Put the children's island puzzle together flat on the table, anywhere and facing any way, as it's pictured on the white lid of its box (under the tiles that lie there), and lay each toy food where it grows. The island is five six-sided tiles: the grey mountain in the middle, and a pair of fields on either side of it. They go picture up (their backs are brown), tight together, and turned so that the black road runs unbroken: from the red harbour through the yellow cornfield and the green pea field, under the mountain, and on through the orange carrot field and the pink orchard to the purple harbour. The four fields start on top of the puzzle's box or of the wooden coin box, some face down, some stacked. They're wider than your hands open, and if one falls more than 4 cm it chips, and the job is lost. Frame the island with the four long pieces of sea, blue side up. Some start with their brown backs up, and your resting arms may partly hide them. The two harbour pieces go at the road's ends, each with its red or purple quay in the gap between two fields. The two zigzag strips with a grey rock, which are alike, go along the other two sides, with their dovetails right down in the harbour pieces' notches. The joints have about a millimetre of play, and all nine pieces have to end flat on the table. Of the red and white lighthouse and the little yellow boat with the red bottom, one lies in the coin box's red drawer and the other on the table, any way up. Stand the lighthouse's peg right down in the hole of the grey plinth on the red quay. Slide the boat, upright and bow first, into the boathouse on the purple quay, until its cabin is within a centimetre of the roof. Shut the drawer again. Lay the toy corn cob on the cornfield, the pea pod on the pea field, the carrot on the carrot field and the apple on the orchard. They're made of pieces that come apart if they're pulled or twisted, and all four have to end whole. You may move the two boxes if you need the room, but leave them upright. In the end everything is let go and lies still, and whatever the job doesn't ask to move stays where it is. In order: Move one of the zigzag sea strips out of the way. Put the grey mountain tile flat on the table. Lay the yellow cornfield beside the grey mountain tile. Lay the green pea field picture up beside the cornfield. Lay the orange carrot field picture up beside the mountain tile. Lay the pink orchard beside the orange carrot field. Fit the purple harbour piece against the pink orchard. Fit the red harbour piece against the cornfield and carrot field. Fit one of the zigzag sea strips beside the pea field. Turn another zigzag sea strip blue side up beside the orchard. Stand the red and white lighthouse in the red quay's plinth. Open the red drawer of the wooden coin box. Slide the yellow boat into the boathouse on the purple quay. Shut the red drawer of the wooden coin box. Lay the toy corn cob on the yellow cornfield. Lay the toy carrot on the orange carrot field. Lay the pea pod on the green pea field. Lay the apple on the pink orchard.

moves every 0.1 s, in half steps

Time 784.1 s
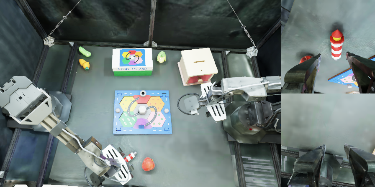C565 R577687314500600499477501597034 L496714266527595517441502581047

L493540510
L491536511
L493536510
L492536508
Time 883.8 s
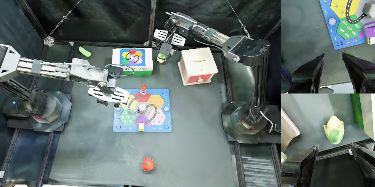C565 R541701403493600502405493529059 L477686318501600499597499476032

R476496491502486502500
R478496491502488502500
R476496491502488502500
R478496493502488502500
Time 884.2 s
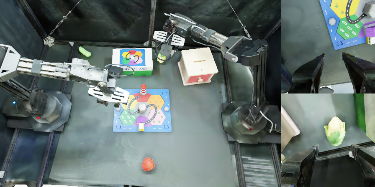C565 R541703403495600502403495525059 L477686318501600499597499476032

R478494493502488502500
R478494491502488504500
R478490491502492504500
R478488491502494504500
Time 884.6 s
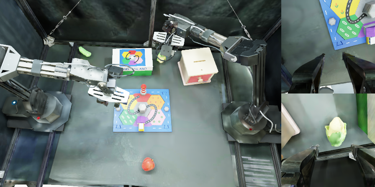C565 R541704403496600501403496522059 L477686318501600499597499476032

R478488491502494504500
R476486491500494506500
R476488491500494506500
R482490493500496504500
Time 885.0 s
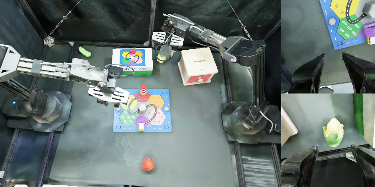C565 R539703402495600502402494520059 L477686318501600499597499476032

R490492497
R494496498
hold
hold
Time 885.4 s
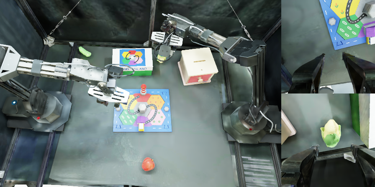C565 R538702402494600502402494520059 L477686318501600499597499476032

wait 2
R500510502502486504500
R500518504502472508500
R504528504500476508500
R506526504500488504500
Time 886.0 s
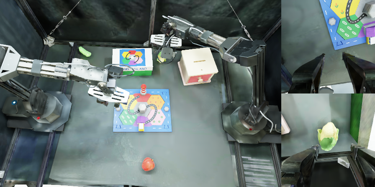C565 R536705401490599502401490505059 L477686318501600499597499476032

R512524505500496502500
R512526505
R512524505498498500500
R514524505
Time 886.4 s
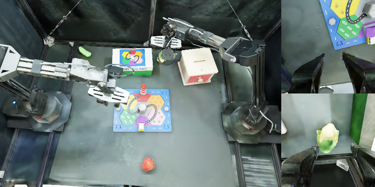C565 R536708401488599502401488501059 L477686318501600499597499476032

R514524505
R514526505
R514524503
R514522503
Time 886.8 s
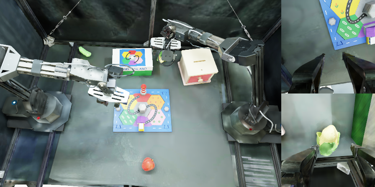C565 R536710401488599501401488501059 L477686318501600499597499476032

R514522503
R514522503
R514520503
R514518503
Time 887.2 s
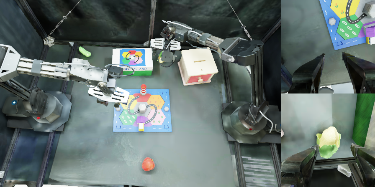C565 R536712401488599502401488501059 L477686318501600499597499476032

R514520503
R514518503
R514520503
R514520503
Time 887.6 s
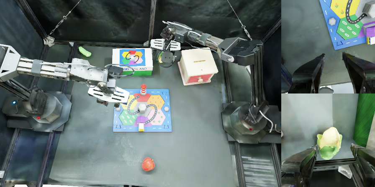C565 R536713402488599502401488501059 L477686318501600499597499476032

R514522503
R514522501
R514520501
R512520501
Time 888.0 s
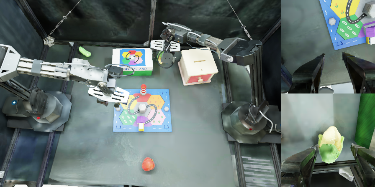C565 R536715402488599502401488501059 L477686318501600499597499476032

R512516503
R512514501
R512512501
R512512501
R512512501
R512512501
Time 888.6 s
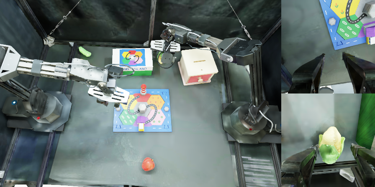C565 R536716402488599501401488502059 L477686318501600499597499476032

R512510501
R508508500
R502504498
hold
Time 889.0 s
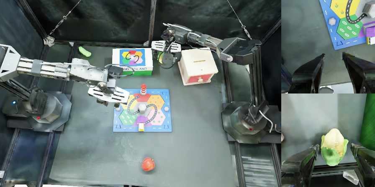C565 R537717402489599501401489503059 L477686318501600499597499476032

hold
hold
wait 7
R500498502500500500495
R500498502500500500495
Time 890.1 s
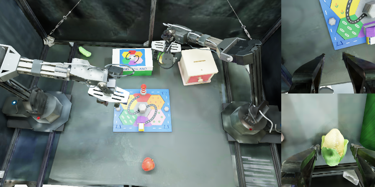C565 R537717402489599501401489503057 L477686318501600499597499476032

R500498502500500500494
R498498500502500500494
R498498500500500500494
R498498502500500502494
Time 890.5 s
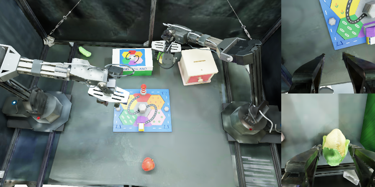C565 R538717402489599501401489503049 L477686318501600499597499476032

R500498502500500500494
R498498500500500500494
R500498502500500500495
R500498502500500500495
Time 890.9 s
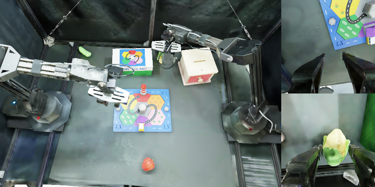C565 R538717402489599500401489503047 L477686318501600499597499476032

R498498500502500502507
R498500500
hold
hold
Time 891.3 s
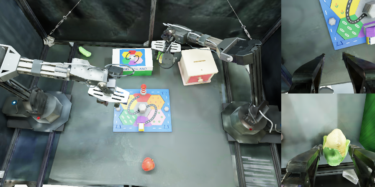C565 R537717402488599501401488503047 L477686318501600499597499476032

hold
hold
hold
hold
L483486519500490500500
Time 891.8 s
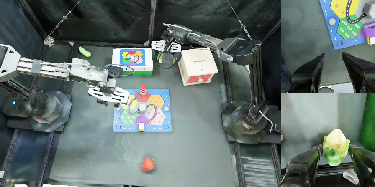C565 R537717402488599501401488503047 L477686318501600499597499476032

L464472538500480500500
L453458553500472500500
L447456555500470500500
L447458553500472500500
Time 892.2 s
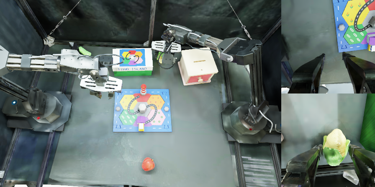C565 R537717402488599501401488503047 L470680326501600499600499491032

L447458553500472500500
L447458553500470500500
L447460553500470500500
L447460551500472500500
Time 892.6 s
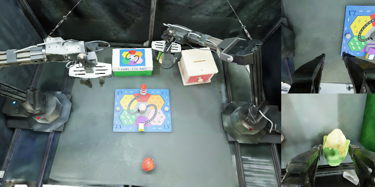C565 R537717402488599501401488503047 L461673336501600499600499508032

L447460553500470500500
L447460553500470500500
L451458553502472498500
L453454553502472498500
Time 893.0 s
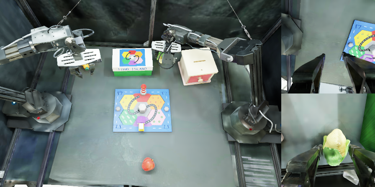C565 R537717402488599501401488503047 L452666345500600499597500526032

L453454553502472498500
L455458550502474498500
L470470538502482498500
L476474531502486500500
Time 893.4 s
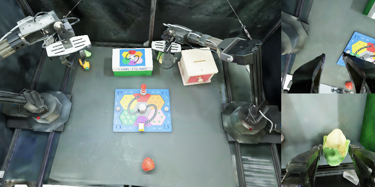C565 R538717402488599501401488503047 L445661352501600499592499540032

L479476527502488500500
L479476527502488500500
L481478525502490498500
L485482521502492498500
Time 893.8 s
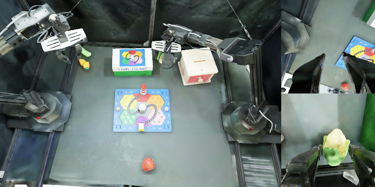C565 R538717402488599501401488503047 L441658356501600500589500546032

L489484517502494498500
L491484515500494498500
L491486513500494500500
L491488513
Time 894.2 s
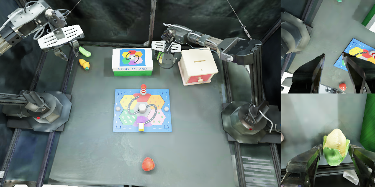C565 R538717402488599501401488503047 L439656358501600500587499549032

L493488512502496500500
L497492510
L500494508
L500494506
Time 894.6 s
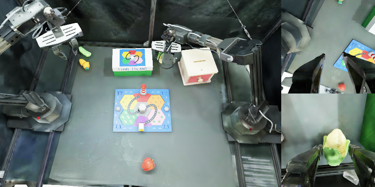C565 R538717402488599501401488503047 L438655359501600500586499551032

L500496506
L502496504
L502496504
L502498504
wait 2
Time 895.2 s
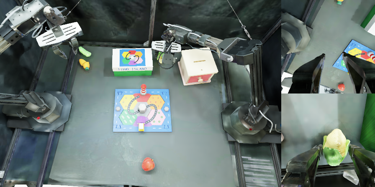C565 R538717402488599501401488503047 L438655359501600500586499551032

hold
R500476500
R500450500
R500416502500506500500
R496392506502512502500
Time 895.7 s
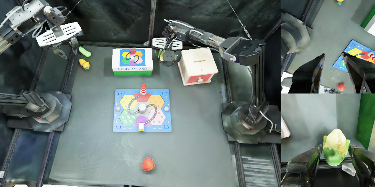C565 R538709401489599500401489504047 L438655359501600500586499551032

R496378504502516502500
R496372500502516502500
R501374486502518502500
R501376472502516502500
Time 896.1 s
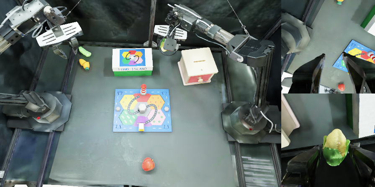C565 R539688400489599501402489516047 L438655359501600500586499551032

R501396442502516502500
R501418414502514502500
R502452422502510500500
R501482442
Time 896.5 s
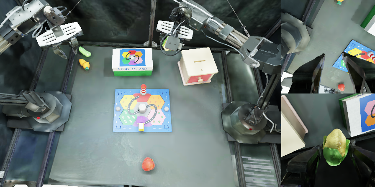C565 R540674389488599504404488523047 L438655359501600500586499551032

R502500460498504498500
R504502468500506500500
R500502466
R498502464500504500500
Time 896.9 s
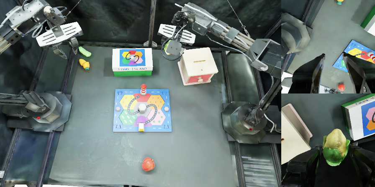C565 R541673383489599504404488527047 L438655359501600500586499551032

R498504462
R499506472
R497506472498504498500
R494508470
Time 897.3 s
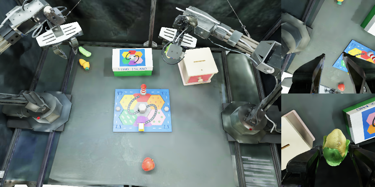C565 R542672378489599504405488529047 L438655359501600500586499551032

R494508466500504498500
R492508462500504500500
R492508462
R494508462500504498500
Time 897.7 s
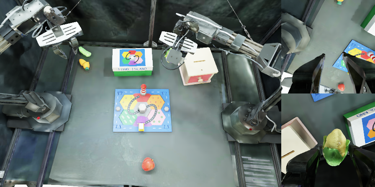C565 R542672372489599505406488531047 L438655359501600500586499551032

R494510464500504498500
R493510472
R489508475498502498500
R487510473498504498500
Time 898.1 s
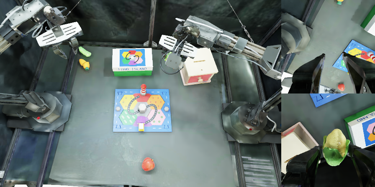C565 R541672367489599505407488534047 L438655359501600500586499551032

R484512467498504498500
R482510465500504498500
R480510465
R480510467500504498500
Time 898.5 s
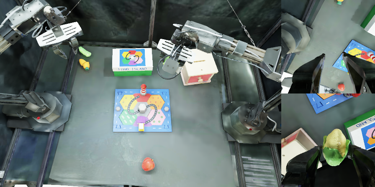C565 R539672362489599506408488536047 L438655359501600500586499551032

R480510465
R487510475498502498500
R481510479498502500500
R477510479498504500500
